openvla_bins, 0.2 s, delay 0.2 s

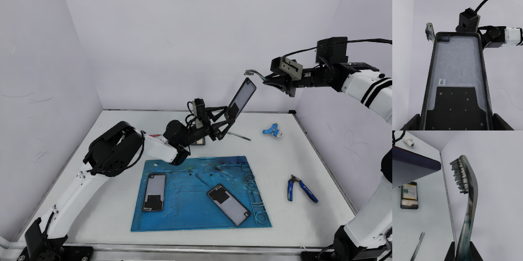R 242 -171 661, -77 -10 62, 20 -97 10, 14. L 111 -54 669, 85 -48 -21, 18 64 -75, 73. Camera 656, 1 -76 -65

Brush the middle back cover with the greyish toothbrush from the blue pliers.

128 140 126 132 137 114 0 119 139 128 128 121 144 170
